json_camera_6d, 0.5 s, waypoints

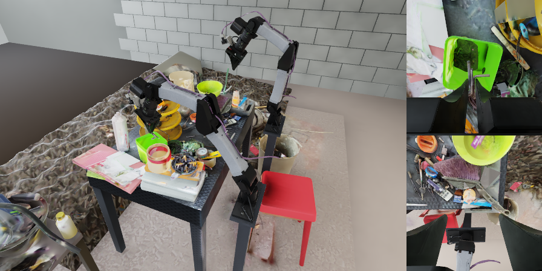R 187 -407 1401, -45 59 67, 39 -55 74, 87. L -246 -27 1120, -35 56 75, 62 -46 63, 10. Camera 807, -1 -81 -58
{"right": {"position": [0.187, -0.407, 1.401], "rotation": [-0.803, -0.595, -0.012, 0.393, -0.546, 0.740], "gripper": 0.087}, "left": {"position": [-0.246, -0.027, 1.120], "rotation": [-0.700, -0.689, 0.188, 0.622, -0.459, 0.635], "gripper": 0.010}}

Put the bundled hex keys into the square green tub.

{"right": {"position": [0.186, -0.407, 1.401], "rotation": [-0.803, -0.596, -0.013, 0.393, -0.546, 0.740], "gripper": 0.087}, "left": {"position": [-0.258, 0.052, 1.182], "rotation": [-0.695, -0.695, 0.186, 0.629, -0.461, 0.626], "gripper": 0.000}}
